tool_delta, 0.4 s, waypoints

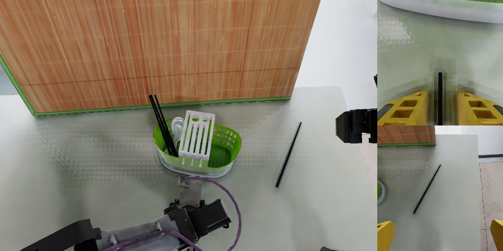R 365 534 263, -1 87 49, 100 -1 4, 93. L -1 836 160, 3 86 51, 100 -1 -4, 25. Camera 849, -1 90 44, 100 1 0

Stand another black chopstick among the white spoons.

R500500500 L497498500500499501475
